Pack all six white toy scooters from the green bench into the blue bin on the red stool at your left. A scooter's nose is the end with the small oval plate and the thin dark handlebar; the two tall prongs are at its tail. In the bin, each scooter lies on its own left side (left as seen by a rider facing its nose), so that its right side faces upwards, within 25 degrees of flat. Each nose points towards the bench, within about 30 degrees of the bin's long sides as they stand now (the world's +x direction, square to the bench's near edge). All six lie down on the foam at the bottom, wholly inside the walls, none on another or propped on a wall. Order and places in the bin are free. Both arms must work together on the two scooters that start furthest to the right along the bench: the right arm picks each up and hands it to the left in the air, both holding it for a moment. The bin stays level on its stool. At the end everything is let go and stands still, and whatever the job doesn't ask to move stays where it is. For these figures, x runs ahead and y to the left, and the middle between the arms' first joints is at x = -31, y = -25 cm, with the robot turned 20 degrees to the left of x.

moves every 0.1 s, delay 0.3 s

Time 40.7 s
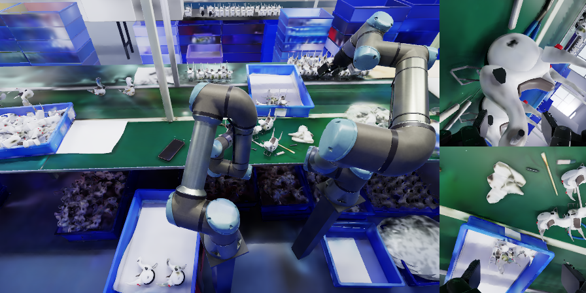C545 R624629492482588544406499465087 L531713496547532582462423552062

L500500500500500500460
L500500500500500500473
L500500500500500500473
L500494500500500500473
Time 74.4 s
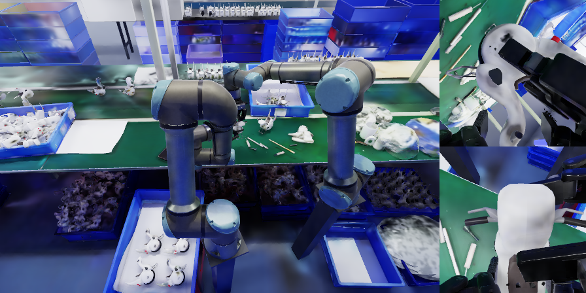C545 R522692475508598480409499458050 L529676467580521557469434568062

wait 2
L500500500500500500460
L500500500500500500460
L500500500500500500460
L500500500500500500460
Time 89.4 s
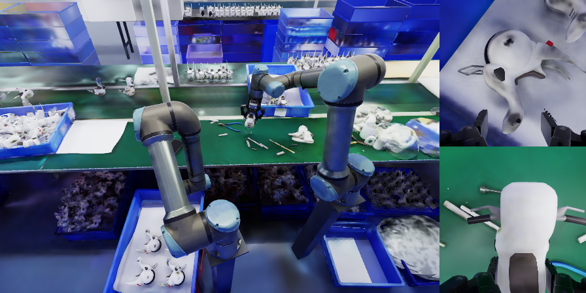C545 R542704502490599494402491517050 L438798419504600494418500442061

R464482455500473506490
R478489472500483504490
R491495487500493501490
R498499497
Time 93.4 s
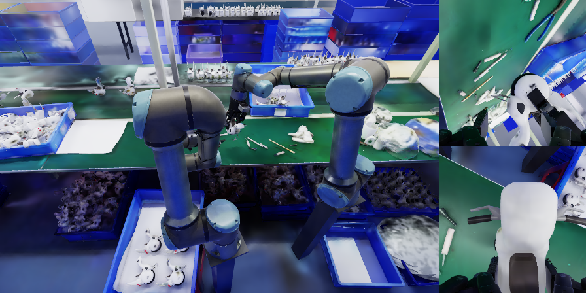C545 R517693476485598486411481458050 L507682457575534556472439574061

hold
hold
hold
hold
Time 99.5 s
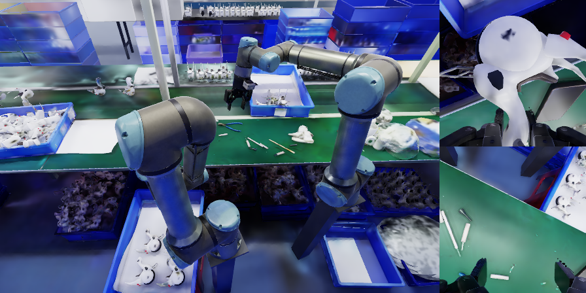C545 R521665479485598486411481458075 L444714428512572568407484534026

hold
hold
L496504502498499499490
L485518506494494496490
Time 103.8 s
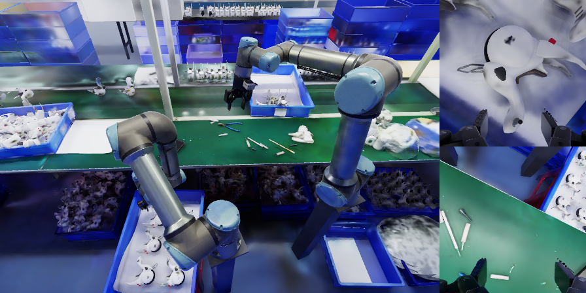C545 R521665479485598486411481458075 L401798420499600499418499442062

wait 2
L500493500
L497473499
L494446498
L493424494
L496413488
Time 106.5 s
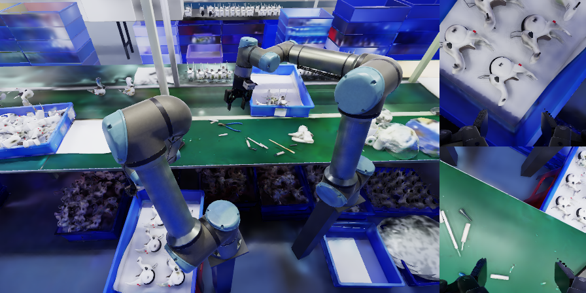C545 R521665479485598486411481458075 L402748410499600499418499442062

done
